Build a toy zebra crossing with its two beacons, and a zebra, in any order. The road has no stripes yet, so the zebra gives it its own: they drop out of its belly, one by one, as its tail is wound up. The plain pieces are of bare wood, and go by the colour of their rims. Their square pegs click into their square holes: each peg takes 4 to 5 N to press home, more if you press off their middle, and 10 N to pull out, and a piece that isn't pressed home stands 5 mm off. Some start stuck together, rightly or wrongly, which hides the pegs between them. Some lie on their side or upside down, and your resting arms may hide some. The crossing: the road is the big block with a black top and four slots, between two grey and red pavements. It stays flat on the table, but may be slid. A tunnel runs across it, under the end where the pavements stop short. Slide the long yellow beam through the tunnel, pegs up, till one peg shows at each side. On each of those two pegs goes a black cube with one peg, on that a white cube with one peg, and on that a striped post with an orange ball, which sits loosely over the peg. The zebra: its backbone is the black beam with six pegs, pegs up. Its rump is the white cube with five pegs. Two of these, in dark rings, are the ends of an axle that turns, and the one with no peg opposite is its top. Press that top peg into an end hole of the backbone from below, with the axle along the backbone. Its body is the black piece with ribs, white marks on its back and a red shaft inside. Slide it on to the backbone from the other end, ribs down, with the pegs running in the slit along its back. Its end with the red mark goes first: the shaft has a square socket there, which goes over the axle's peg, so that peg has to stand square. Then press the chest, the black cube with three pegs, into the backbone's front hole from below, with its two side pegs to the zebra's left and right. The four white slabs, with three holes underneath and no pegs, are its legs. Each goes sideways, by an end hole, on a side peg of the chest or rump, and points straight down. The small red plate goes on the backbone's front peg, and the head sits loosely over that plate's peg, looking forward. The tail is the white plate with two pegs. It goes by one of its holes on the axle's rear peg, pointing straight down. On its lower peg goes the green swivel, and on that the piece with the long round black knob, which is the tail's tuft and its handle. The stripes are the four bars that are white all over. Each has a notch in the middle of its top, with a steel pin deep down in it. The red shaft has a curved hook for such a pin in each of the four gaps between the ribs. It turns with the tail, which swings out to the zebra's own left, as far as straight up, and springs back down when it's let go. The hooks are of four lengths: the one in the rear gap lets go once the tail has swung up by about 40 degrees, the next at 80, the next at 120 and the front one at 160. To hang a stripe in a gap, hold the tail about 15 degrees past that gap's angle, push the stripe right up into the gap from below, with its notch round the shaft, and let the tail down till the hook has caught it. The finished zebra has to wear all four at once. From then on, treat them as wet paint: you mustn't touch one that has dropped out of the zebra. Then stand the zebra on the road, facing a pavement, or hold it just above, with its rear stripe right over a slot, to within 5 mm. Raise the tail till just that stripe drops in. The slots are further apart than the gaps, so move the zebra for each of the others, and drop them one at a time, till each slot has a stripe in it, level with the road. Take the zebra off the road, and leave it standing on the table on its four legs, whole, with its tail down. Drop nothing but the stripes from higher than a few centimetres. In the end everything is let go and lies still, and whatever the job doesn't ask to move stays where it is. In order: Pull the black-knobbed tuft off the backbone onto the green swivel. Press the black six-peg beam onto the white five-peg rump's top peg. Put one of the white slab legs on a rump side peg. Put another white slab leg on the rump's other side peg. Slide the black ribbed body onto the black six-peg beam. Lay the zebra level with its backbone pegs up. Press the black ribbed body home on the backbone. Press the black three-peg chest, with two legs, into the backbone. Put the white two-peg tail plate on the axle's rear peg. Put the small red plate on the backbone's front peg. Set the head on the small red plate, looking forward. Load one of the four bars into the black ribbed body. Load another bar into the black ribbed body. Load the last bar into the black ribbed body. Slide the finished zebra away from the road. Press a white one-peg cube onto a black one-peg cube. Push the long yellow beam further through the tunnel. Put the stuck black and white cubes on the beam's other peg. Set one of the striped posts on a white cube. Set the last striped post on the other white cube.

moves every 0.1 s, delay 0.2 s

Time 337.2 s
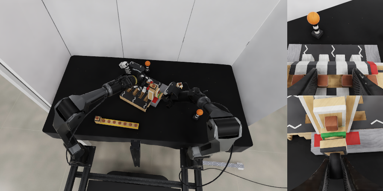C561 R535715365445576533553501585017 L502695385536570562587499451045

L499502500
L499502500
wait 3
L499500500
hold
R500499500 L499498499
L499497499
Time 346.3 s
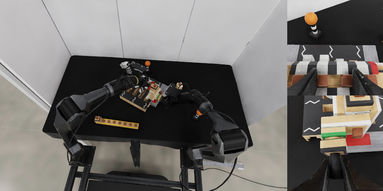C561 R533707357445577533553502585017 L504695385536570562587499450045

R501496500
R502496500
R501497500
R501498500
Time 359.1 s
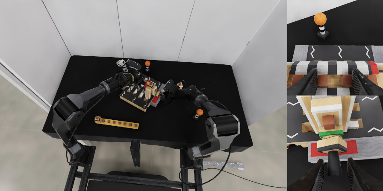C561 R533714368446576535555500584031 L498695388536570562587499450045

R508486489
R504493491
R501497493
R499500494
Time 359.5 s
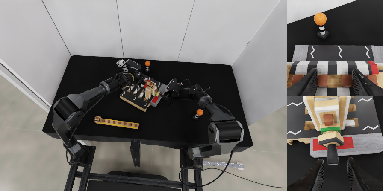C561 R536709366446576535554500584031 L498695388536570562587499450045

R498500495
R498500495
R498500495
R498500496
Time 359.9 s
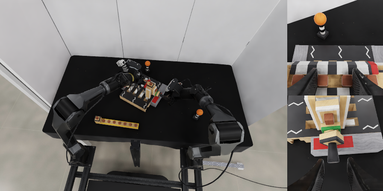C561 R537708366446576535554500584031 L498695388536570562587499450045

R498501497
R498501498
hold
hold
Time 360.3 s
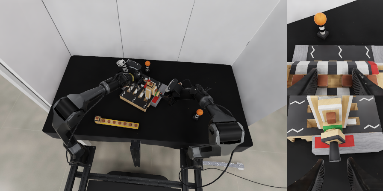C561 R536708365446577534553500585031 L498695388536570562587499450045

L500498500
L500495500
L500490500
L501485500
L497480503500499500490
L493474507501498500490
L484472517501496500490
L475470527502494500490
L467471537503493499490
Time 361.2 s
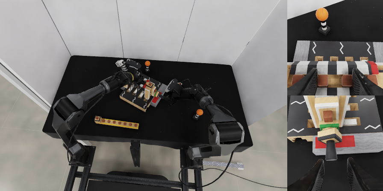C561 R536708365446577534553500585031 L495694388532575558588499453045

L463470542504493499490
L462469544505494498490
L462470544506495498490
L461469543507496498490
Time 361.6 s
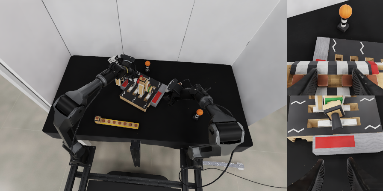C561 R536708365446577534553500585031 L483694397524579556592499462045

L460470543507497499490
L458469543508497499490
L458468542508498498490
L457469541509499498490
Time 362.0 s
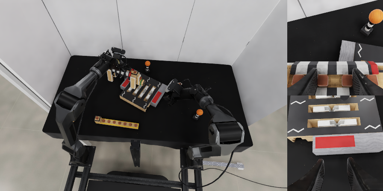C561 R536708365446577534553500585031 L469694408520582554595499468045

L456469540509500498490
L456469540510501498490
L456468539511502498490
L456468538513503498490
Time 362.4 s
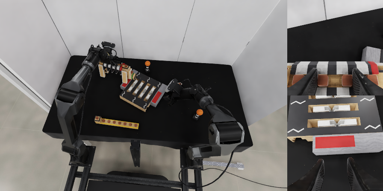C561 R536708365446577534553500585031 L454695418519583552595497470045

L455468538515504498490
L457466539517505497490
L459464541518505497490
L464470541519505497490
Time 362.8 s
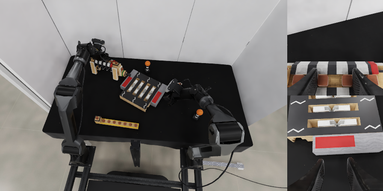C561 R536708365446577534553500585031 L438699427522583551594496466045

L469477540519505498490
L478483535518503499490
L485488532517502499490
L492492525514500499490
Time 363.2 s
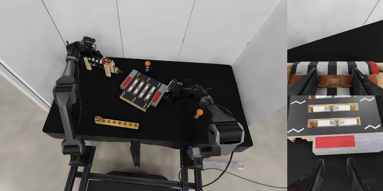C561 R536708365446577534553500585031 L427702436528578556591496459045

L495497519511498499490
L495498515509497499490
L495499512507496499490
L494499510506497500490
